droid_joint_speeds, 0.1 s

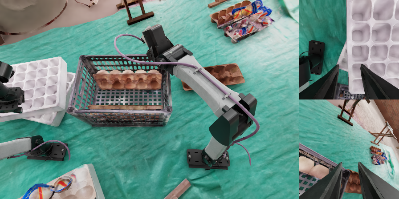R joints 39 106 101 -36 30 -20, 448 -150 284, 81 2 -58, 42 -71 56, 35. L joints 9 72 65 -84 -16 -94, 174 476 183, -6 26 -96, 97 23 0, 47. Camera -20 -138 788, 38 4 -92, 5 -100 -2

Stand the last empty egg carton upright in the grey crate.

[-0.32, -0.09, -0.12, -0.07, -0.16, 0.55, 0.60, 0.00, 0.00, 0.00, 0.00, 0.00, 0.00, 0.49]
